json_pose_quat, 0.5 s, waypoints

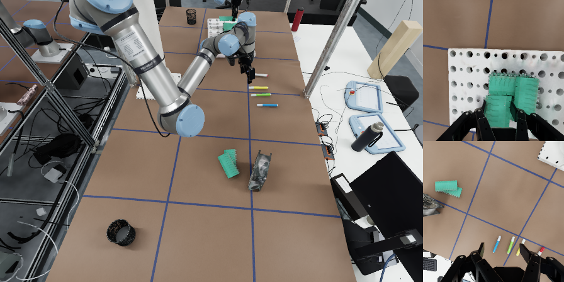R 545 -200 264, 14 4 -99, -39 92 -2, 87. L 478 706 138, -11 6 -99, 11 -99 -7, 60. Camera 419 -1140 1004, -3 57 -82, 100 7 1
{"right": {"position": [0.545, -0.200, 0.264], "rotation": [0.071, -0.197, 0.978, 0.006], "gripper": 0.087}, "left": {"position": [0.478, 0.706, 0.138], "rotation": [0.033, -0.996, -0.058, 0.054], "gripper": 0.060}}

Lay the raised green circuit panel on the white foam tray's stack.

{"right": {"position": [0.546, -0.361, 0.139], "rotation": [0.066, 0.154, 0.985, 0.027]}, "left": {"rotation": [0.033, -0.996, -0.059, 0.053], "gripper": 0.026}}
